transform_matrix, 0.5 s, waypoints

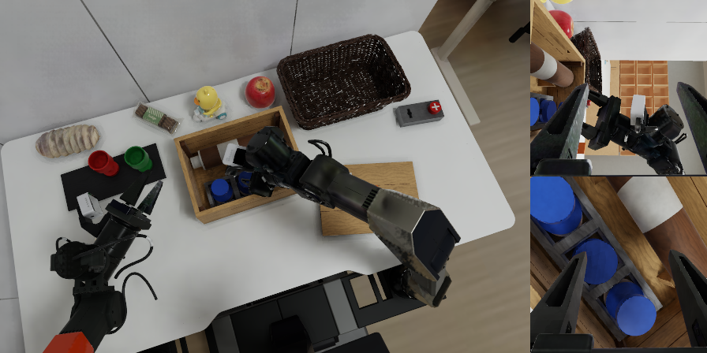R 368 -31 114, 48 39 -79, 80 -56 21, 61. L 364 159 213, 70 -72 -1, 1 0 100, 67. Camera 132 9 855, 26 -9 -96, -31 -95 0
right matrix: 0.359 0.801 0.479 0.368 0.729 -0.561 0.392 -0.031 0.583 0.209 -0.785 0.114; gripper: 0.061
left matrix: 0.718 0.010 0.696 0.364 0.696 -0.004 -0.718 0.159 -0.004 1.000 -0.010 0.213; gripper: 0.067

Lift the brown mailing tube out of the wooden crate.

right matrix: -0.151 0.949 0.277 0.415 0.871 -0.005 0.492 -0.104 0.468 0.315 -0.826 0.120; gripper: 0.062
left matrix: 0.717 0.010 0.697 0.364 0.697 -0.004 -0.717 0.159 -0.004 1.000 -0.010 0.213; gripper: 0.068
